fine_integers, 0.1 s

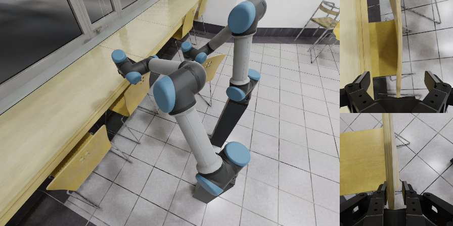R 449 -438 51, -11 -42 -90, -70 68 -24, 23. L 774 7 151, 19 -34 -92, -97 9 -23, 85. Camera 171 672 887, 24 -55 -80, -92 -40 0
44862,-43756,5133,10447,-26320,5275,2295,77427,746,15132,19760,-22616,5897,8477

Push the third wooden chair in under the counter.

43187,-43024,5328,10872,-25949,5481,2335,77431,757,15126,19756,-22617,5906,8468
